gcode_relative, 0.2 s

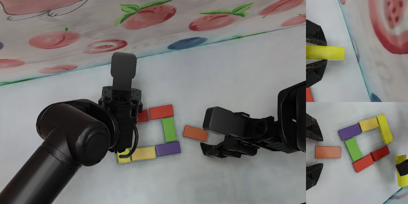R 258 -104 50, 20 41 -89, 90 -45 0, 47. L 403 76 62, 47 -5 -88, -27 -96 -9, 30. Camera 177 45 1011, 19 -4 -98, -20 -98 0

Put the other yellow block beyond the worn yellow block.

T1 G91 G1 X0.0 Y0.0 Z0.0 A0.0 B0.0 C0.0 S48.3
T2 G91 G1 X-10.5 Y14.3 Z-1.5 A0.1 B0.4 C8.1 S0.0
